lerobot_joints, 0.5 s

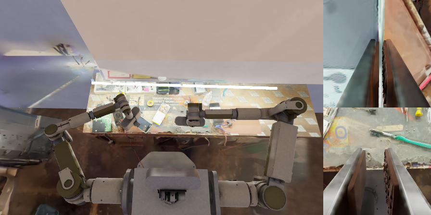R joints 5 73 -108 75 91 93, 384 -107 227, 35 -1 -94, -4 -100 0, 14. L joints 18 54 -98 106 -81 -117, 399 234 54, 1 0 -100, -82 57 -1, 2. Camera 39 23 1314, 36 2 -93, 2 -100 -1
{"right_j1.pos": 5.0, "right_j2.pos": 72.9, "right_j3.pos": -108.2, "right_j4.pos": 75.0, "right_j5.pos": 91.0, "right_j6.pos": 93.2, "right_grip.pos": 17, "left_j1.pos": 17.6, "left_j2.pos": 53.7, "left_j3.pos": -97.5, "left_j4.pos": 105.7, "left_j5.pos": -81.3, "left_j6.pos": -117.3, "left_grip.pos": 2}

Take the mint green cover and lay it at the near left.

{"right_j1.pos": 4.7, "right_j2.pos": 73.5, "right_j3.pos": -108.2, "right_j4.pos": 74.9, "right_j5.pos": 91.0, "right_j6.pos": 94.0, "right_grip.pos": 16, "left_j1.pos": 21.5, "left_j2.pos": 54.0, "left_j3.pos": -95.8, "left_j4.pos": 108.9, "left_j5.pos": -79.1, "left_j6.pos": -116.5, "left_grip.pos": 0}
